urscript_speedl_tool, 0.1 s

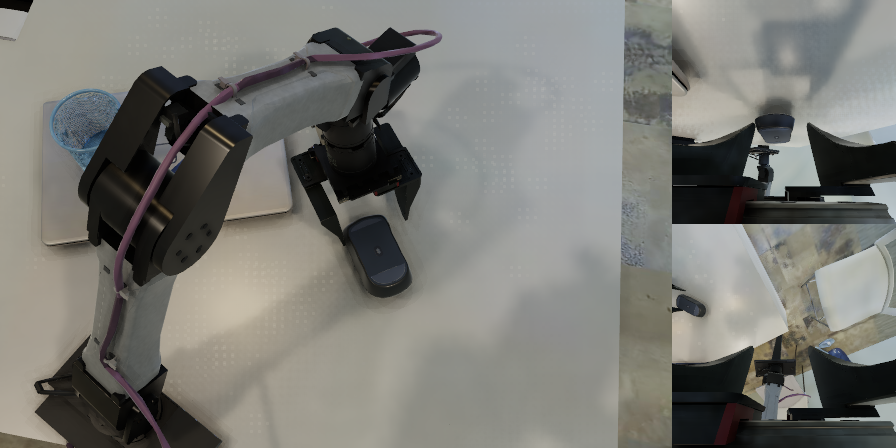R 328 493 -2, 29 87 39, 79 0 -61, 87. L 44 774 318, 12 98 -17, 92 -5 39, 83. Camera 811, 0 93 37, 100 0 0

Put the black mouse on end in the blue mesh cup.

speedl(in_tool([0.000, 0.000, 0.000, 0.00, 0.00, 0.00]), a=5) # right
rq_move(0) # right
speedl(in_tool([-0.001, 0.000, 0.009, 0.00, 0.00, 0.00]), a=5) # left
rq_move(8) # left
